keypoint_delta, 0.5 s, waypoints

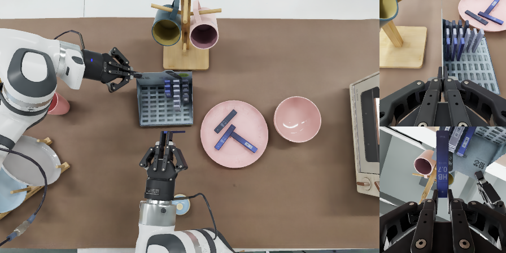R -61 658 52, 9 14 99, -91 41 3, 17. L -158 725 242, 77 63 1, 2 0 -100, 3. Camera 854, 0 99 12, 100 0 0

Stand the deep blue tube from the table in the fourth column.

R497484567458502504486472501 L496502501498501503498502494
